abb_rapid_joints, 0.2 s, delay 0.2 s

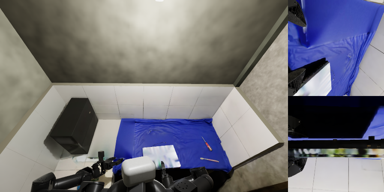R joints -46 -52 119 -130 -35 69 -87, 300 -207 95, 95 8 -32, 31 4 95, 38. L joints 1 92 -53 -132 94 -12 5, 330 192 149, 58 -58 -58, -27 -80 53, 92. Camera -45 -29 1367, 70 0 -72, 1 -100 1
T_ROB_R: MoveAbsJ [-45.6,-52.0,119.2,-129.7,-34.7,68.9,-87.4], vmax, fine, tool0;
T_ROB_R: g_MoveTo 38.2;
T_ROB_L: MoveAbsJ [0.5,91.6,-52.9,-132.0,93.8,-11.5,4.6], vmax, fine, tool0;
T_ROB_L: g_MoveTo 92.4;

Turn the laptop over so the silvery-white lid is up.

T_ROB_R: MoveAbsJ [-14.5,-44.3,97.6,-110.1,-11.2,64.6,-90.0], vmax, fine, tool0;
T_ROB_R: g_MoveTo 0.0;
